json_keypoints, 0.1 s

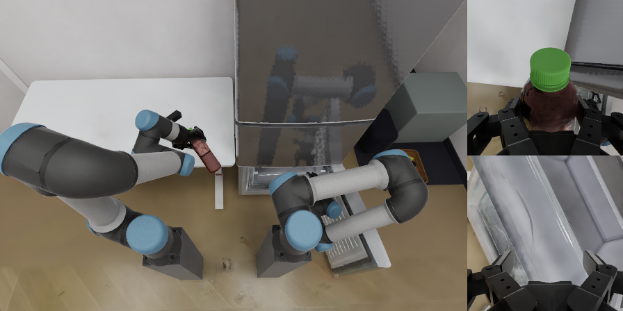R 375 -421 239, 78 22 -59, 62 -42 66, 84. L 408 122 602, 19 -51 -84, 22 -81 54, 60. Camera -191 -20 1560, 49 -1 -87, -2 -100 0
{"right": {"points": [281.7, -447.4, 309.5, 342.4, -399.1, 204.1, 407.4, -442.6, 273.4]}, "left": {"points": [385.1, 183.3, 702.6, 416.1, 89.6, 623.6, 398.9, 154.1, 580.4]}}

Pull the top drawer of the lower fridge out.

{"right": {"points": [268.2, -449.3, 316.2, 322.7, -394.6, 210.5, 391.1, -445.1, 271.4]}, "left": {"points": [373.7, 181.7, 702.2, 397.0, 102.0, 613.4, 386.2, 132.8, 591.6]}}
